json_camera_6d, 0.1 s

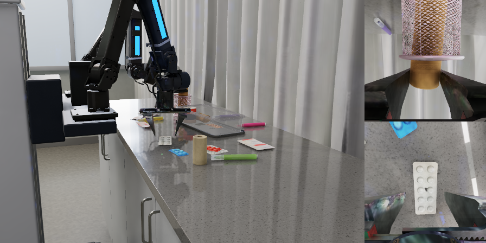R -58 39 1183, -1 98 20, -100 0 -2, 68. L 4 -148 1631, 86 27 43, -39 -19 90, 44. Camera 311, 0 -98 -20
{"right": {"position": [-0.058, 0.039, 1.183], "rotation": [0.022, 0.196, -0.980, -1.000, -0.002, -0.023], "gripper": 0.068}, "left": {"position": [0.004, -0.148, 1.631], "rotation": [-0.326, 0.944, 0.056, -0.392, -0.188, 0.900], "gripper": 0.044}}

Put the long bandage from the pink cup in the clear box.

{"right": {"position": [-0.058, 0.039, 1.183], "rotation": [0.022, 0.196, -0.980, -1.000, -0.001, -0.023], "gripper": 0.068}, "left": {"position": [0.004, -0.193, 1.622], "rotation": [-0.322, 0.945, 0.059, -0.393, -0.190, 0.900], "gripper": 0.027}}
